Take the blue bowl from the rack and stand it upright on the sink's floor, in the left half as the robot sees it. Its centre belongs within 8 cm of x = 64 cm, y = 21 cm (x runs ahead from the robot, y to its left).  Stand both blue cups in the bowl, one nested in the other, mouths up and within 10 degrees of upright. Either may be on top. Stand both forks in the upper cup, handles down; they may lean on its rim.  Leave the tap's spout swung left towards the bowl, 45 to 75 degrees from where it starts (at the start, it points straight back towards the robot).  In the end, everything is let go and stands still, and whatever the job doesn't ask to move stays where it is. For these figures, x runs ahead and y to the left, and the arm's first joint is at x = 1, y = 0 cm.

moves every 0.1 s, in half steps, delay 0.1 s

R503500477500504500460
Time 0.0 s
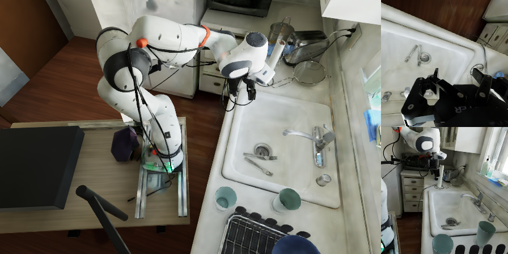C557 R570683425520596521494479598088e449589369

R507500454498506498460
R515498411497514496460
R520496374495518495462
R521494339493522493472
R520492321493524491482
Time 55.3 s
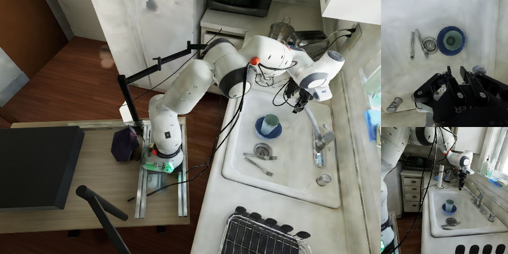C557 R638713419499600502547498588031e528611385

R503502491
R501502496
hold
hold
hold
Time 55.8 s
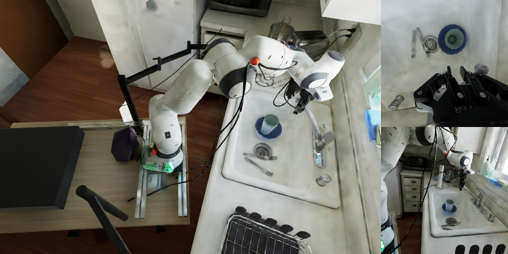C557 R639713418500600500547500588031e528611385

hold
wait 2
R484502484500498502500
R467502469501496506500
R441524444503490510500
R418544423506484511500
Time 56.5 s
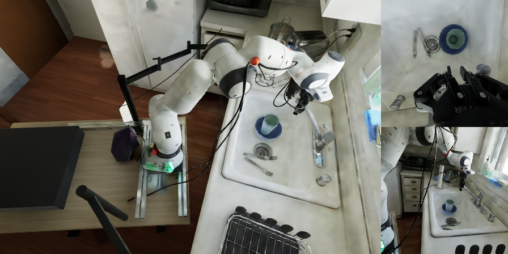C557 R638714416498600499547501588031e528611384

R406580411508480515500
R408608413512478514500
R416630424514478512500
R424642437516478512500
R436648451516480512500
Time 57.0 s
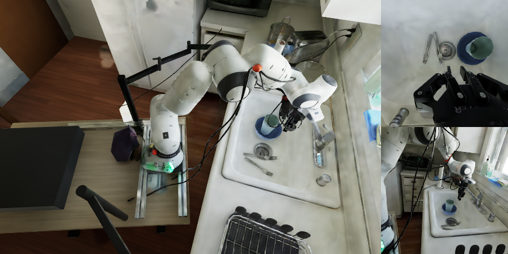C557 R624731398487599499536506593031e529610379

R448650461516480512500
R459648472516482510500
R468648478516482510500
R475640483515484508500
R482632489515486508500
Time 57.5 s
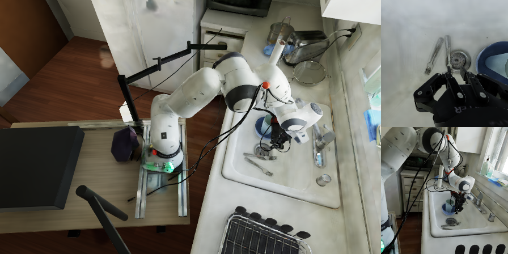C557 R613762387475597500523506597031e538621376

R493604495515488504500
R502582500514490502500
R509548507512494498500
R512522512512498496500
R513504516511498494500
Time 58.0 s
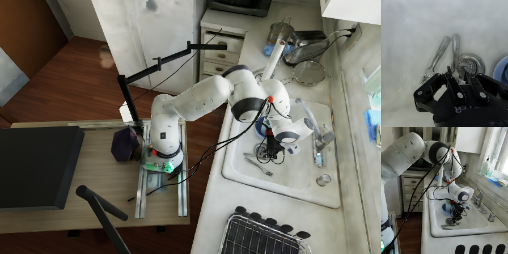C557 R610777384470595500518505598031e544631375

R511496517511500494500
R508496515511500494500
R506498513510500497500
R503498510510500497500
R501498506506500497500
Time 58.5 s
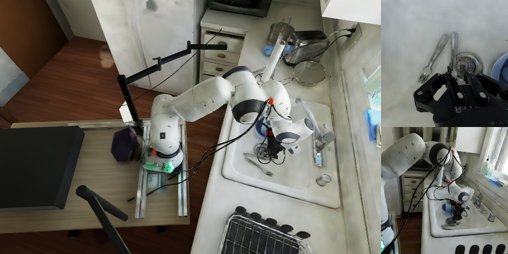C557 R612778386472596503517502599031e545632374

R499498504
R494500503
R492500503
R492498501
R496498499
